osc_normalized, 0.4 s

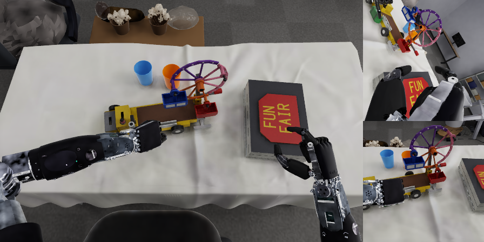R 322 -283 201, 77 60 -22, 51 -38 77, 46, tips 28 7 146, 17 74 142, 2 26 75, -14 30 76, -32 34 79. L 386 79 56, 46 7 -88, 16 -99 1, 82, tips -16 -4 142, -7 99 136, 6 33 70, 22 35 69, 39 39 69. Camera 112 -23 772, 42 0 -91, -1 -100 0

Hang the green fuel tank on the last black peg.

[0.000, 0.000, 0.000, 0.000, 0.000, 0.000, -0.01, 0.000, 0.000, 0.000, 0.000, 0.000, 0.000, 0.000, 0.000, 0.000, 0.000, 0.000, 0.000, 0.000, 0.000, 0.000, 0.021, 0.001, -0.019, 0.004, -0.025, 0.010, -0.69, 0.000, 0.000, 0.000, 0.000, 0.000, 0.000, 0.000, 0.000, 0.000, 0.000, 0.000, 0.000, 0.000, 0.000, 0.000]
